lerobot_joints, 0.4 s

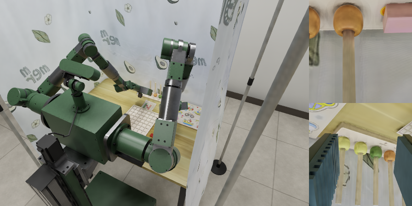R joints 43 100 -68 -122 -2 32 -13, 480 -189 126, 59 39 -70, -55 84 0, 33. L joints -47 121 71 -101 -64 21 31, 607 54 75, 71 2 -70, -1 100 1, 71. Camera -395 -529 997, 66 34 -67, 46 -89 0
{"right_j1.pos": 43.5, "right_j2.pos": 100.3, "right_j3.pos": -67.8, "right_j4.pos": -121.6, "right_j5.pos": -1.6, "right_j6.pos": 32.5, "right_j7.pos": -12.9, "right_grip.pos": 38, "left_j1.pos": -46.8, "left_j2.pos": 121.4, "left_j3.pos": 71.1, "left_j4.pos": -101.3, "left_j5.pos": -64.3, "left_j6.pos": 21.4, "left_j7.pos": 30.7, "left_grip.pos": 82}

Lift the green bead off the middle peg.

{"right_j1.pos": 43.5, "right_j2.pos": 100.3, "right_j3.pos": -67.8, "right_j4.pos": -121.6, "right_j5.pos": -1.6, "right_j6.pos": 32.5, "right_j7.pos": -12.9, "right_grip.pos": 38, "left_j1.pos": -40.4, "left_j2.pos": 121.5, "left_j3.pos": 60.2, "left_j4.pos": -89.5, "left_j5.pos": -84.2, "left_j6.pos": 33.4, "left_j7.pos": 53.0, "left_grip.pos": 81}
